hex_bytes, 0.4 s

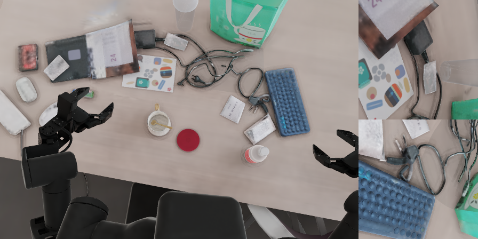R 490 972 144, -38 64 67, 86 -1 50, 94. L -257 950 279, 44 57 70, 84 1 -54, 94. Camera 1155, 0 98 21, 100 0 0

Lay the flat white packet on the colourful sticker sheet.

83C73E9EFB7C6A349F38D8A7CBAAA17F97FE7FB308
